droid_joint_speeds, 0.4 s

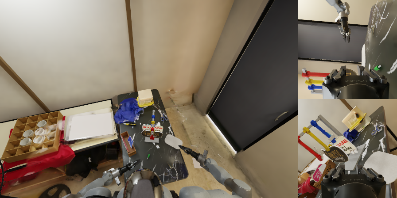R joints -44 20 -40 72 103 3 -54, 461 -326 142, 63 74 -21, 41 -56 -72, 30. L joints 77 -38 17 -90 66 -19 -42, 331 61 122, 47 -88 -1, -8 -4 -100, 31. Camera -47 -12 1398, 66 -1 -75, -1 -100 1

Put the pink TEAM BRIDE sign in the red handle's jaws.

[-0.22, 0.14, 0.00, -0.26, 0.44, -0.04, -0.13, 0.70, 0.00, 0.00, 0.00, 0.00, 0.00, 0.00, 0.00, 0.69]
